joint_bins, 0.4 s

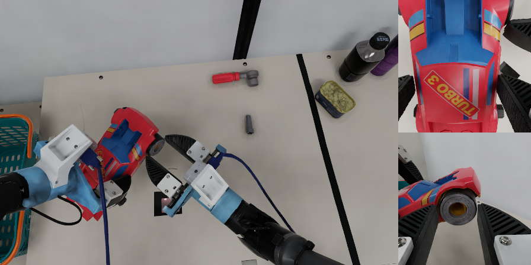R joints 43 92 -31 -1 -54 0, 329 20 184, 73 69 -6, 69 -73 -1, 45. L joints -14 78 -63 -26 54 47, 318 134 174, 36 -43 -83, -75 -66 2, 94. Camera 169 -44 723, 33 -3 -94, -11 -99 -1

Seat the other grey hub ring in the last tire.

127 127 128 126 131 128 72 127 128 129 128 127 127 142
